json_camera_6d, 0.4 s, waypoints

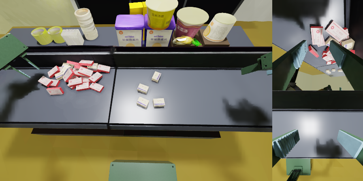R 451 -73 399, 2 11 99, 100 1 -2, 86. L -520 -95 537, 31 56 77, 47 -80 39, 50. Base. Head 14 41. Camera 520, -2 -46 -89
{"right": {"position": [0.451, -0.073, 0.399], "rotation": [0.017, -0.994, 0.106, 1.000, 0.015, -0.025], "gripper": 0.086}, "left": {"position": [-0.520, -0.095, 0.537], "rotation": [-0.828, -0.237, 0.509, 0.465, -0.796, 0.387], "gripper": 0.050}, "base": [0.000, 0.000, 0.000], "head": [0.245, 0.713]}

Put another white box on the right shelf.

{"right": {"position": [0.451, -0.073, 0.400], "rotation": [0.018, -0.994, 0.107, 1.000, 0.016, -0.025], "gripper": 0.086}, "left": {"position": [-0.444, -0.120, 0.554], "rotation": [-0.528, -0.607, 0.594, 0.717, -0.693, -0.070], "gripper": 0.049}, "base": [0.000, 0.000, 0.000], "head": [0.243, 0.712]}
